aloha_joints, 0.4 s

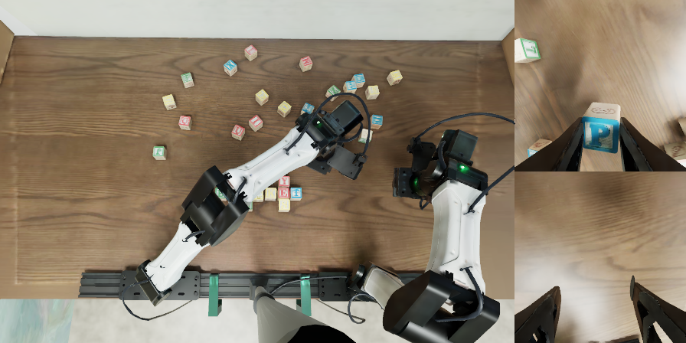R joints -26 76 55 -56 -1 -20, 242 -364 127, 22 -10 -97, -9 -99 9, 60. L joints -51 133 119 -56 8 68, 321 -177 92, 11 -33 -94, -85 46 -26, 31. Camera 29 18 909, 30 -1 -95, 1 -100 1
[-0.892, 2.322, 2.069, -0.984, 0.131, 1.195, 0.30, -0.451, 1.322, 0.968, -0.969, -0.010, -0.356, 0.59]

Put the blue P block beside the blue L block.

[-0.871, 2.163, 1.902, -0.971, 0.068, 0.853, 0.17, -0.451, 1.322, 0.968, -0.969, -0.010, -0.356, 0.59]
